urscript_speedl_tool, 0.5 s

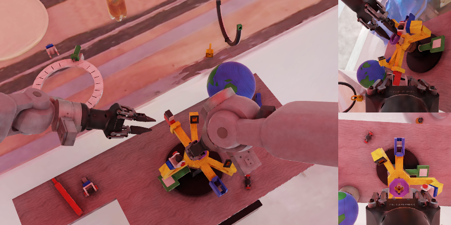R 73 827 324, -15 97 21, -83 -1 -55, 47. L -49 842 397, 87 48 11, -36 78 -51, 29. Camera 882, 0 89 46, 100 0 0

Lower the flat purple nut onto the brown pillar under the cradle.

speedl(in_tool([0.005, 0.001, 0.013, 0.02, 0.01, 0.01]), a=5) # right
rq_move(247) # right
speedl(in_tool([0.000, 0.000, 0.000, 0.00, 0.00, 0.00]), a=5) # left
rq_move(180) # left
